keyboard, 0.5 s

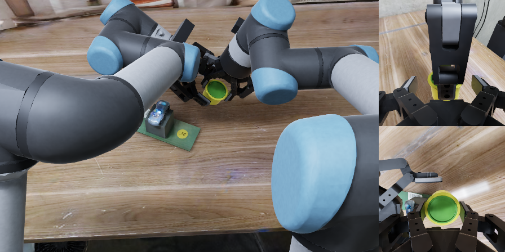R 66 860 695, -32 94 13, 86 34 -37, 52. L 57 866 701, 77 54 -33, -39 0 -92, 85. Camera 1009, 0 82 57, 100 0 0

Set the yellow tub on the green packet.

R> x40 L> a1 s3 x58
